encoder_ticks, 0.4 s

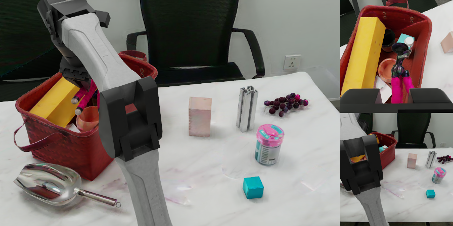R joints 4 114 130 -76 23 41, 438 -12 251, 48 -36 -80, -67 -74 -8, 8. Camera -408 224 821, 70 -38 -60, -48 -88 0
2090,3341,3529,1178,2311,2519,8

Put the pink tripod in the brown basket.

2098,3477,3680,1178,2363,2595,0
